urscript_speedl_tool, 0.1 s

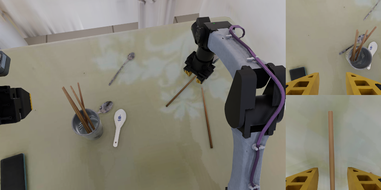R 201 681 378, 0 100 -3, 72 -2 -69, 30. L -271 395 156, -3 89 45, 99 -2 11, 28. Camera 698, 0 92 40, 100 0 0

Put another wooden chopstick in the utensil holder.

speedl(in_tool([-0.002, 0.003, 0.005, 0.00, 0.00, 0.00]), a=5) # right
rq_move(171) # right
speedl(in_tool([0.000, 0.000, 0.000, 0.00, 0.00, 0.00]), a=5) # left
rq_move(179) # left
